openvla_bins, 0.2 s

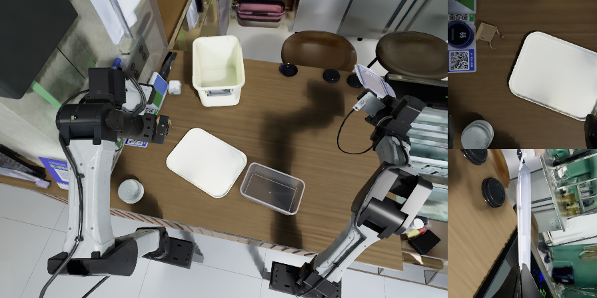R 536 -166 851, 26 -64 72, 39 -61 -68, 2. L -199 -59 653, 12 -5 99, 98 17 -11, 97. Camera 873, -4 -44 -90

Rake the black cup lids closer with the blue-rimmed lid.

134 118 142 130 141 114 0 128 128 128 128 128 128 253
